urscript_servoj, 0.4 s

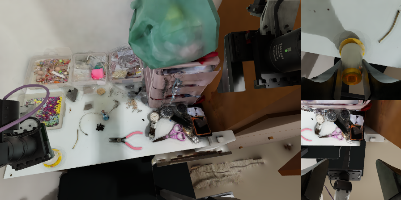R joints -12 86 110 -88 -6 -10, 272 -273 306, 46 1 -89, 1 -100 -1, 87. L joints 0 73 45 -43 -5 -10, 234 237 66, 32 9 -94, 20 -98 -3, 31. Camera 122 -27 564, 46 -14 -88, -16 -98 8
servoj([-0.2023, 1.4933, 1.9220, -1.5347, -0.1015, -0.1825]) # right
rq_move(0) # right
servoj([-0.0049, 1.2824, 0.7841, -0.7458, -0.0911, -0.1821]) # left
rq_move(163) # left

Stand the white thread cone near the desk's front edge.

servoj([0.0082, 1.3086, 0.7411, -0.6802, -0.0592, -0.1657]) # left
rq_move(203) # left
